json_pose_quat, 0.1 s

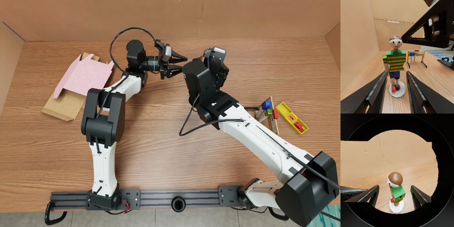R 431 -117 255, 89 -34 -31, -36 -93 -1, 70. L 471 -32 193, -6 -100 1, -100 6 -3, 41. Camera 55 32 784, 35 -1 -94, -3 -100 0
{"right": {"position": [0.431, -0.117, 0.255], "rotation": [0.105, 0.795, -0.152, 0.578], "gripper": 0.070}, "left": {"position": [0.471, -0.032, 0.193], "rotation": [0.512, 0.475, -0.518, 0.494], "gripper": 0.041}}

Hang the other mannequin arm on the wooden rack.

{"right": {"position": [0.430, -0.117, 0.253], "rotation": [0.111, 0.797, -0.148, 0.575]}, "left": {"position": [0.471, -0.031, 0.190], "rotation": [0.514, 0.479, -0.517, 0.490], "gripper": 0.042}}
